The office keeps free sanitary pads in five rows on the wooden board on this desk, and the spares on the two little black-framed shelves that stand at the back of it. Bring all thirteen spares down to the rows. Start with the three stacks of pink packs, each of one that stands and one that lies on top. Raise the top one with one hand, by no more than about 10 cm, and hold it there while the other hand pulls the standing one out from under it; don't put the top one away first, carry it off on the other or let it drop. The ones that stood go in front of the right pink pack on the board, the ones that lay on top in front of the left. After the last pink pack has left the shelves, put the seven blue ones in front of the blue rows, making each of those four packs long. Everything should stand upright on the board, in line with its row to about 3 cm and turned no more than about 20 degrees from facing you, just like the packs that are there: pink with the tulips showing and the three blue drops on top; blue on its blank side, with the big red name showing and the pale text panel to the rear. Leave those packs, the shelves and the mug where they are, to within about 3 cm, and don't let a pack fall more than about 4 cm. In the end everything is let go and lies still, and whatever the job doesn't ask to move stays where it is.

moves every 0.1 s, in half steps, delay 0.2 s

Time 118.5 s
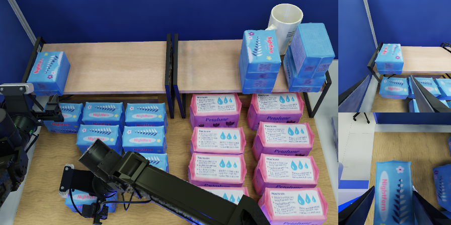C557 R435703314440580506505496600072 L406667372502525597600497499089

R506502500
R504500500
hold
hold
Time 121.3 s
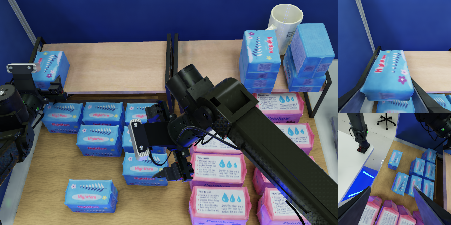C557 R479658318432573493473485595088 L407666387503525597600498498077

R498506500 L506496428500506506490
R498506500 L533492420505520526490
R500504500 L557486417509532544490
L583488407514548563490
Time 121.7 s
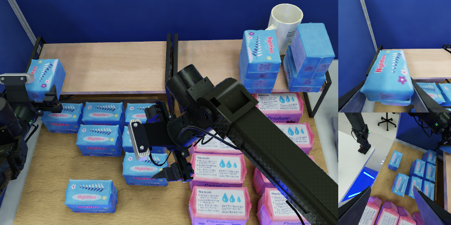C557 R478658318431572491473485595088 L407664375504525597600501496077

L598492400518556577490
L604506398525562585490
L602512398529564588490
L600520398535566588490
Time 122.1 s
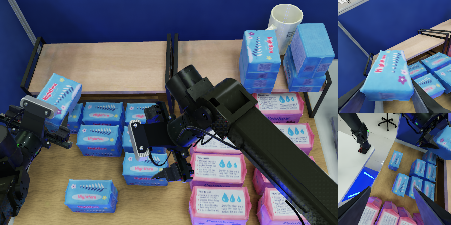C557 R478658318431572491472485595088 L422662356522521595586541471077

L600522398539568584490
L598528398543568580490
L596530400546568575490
L591530405550568569490
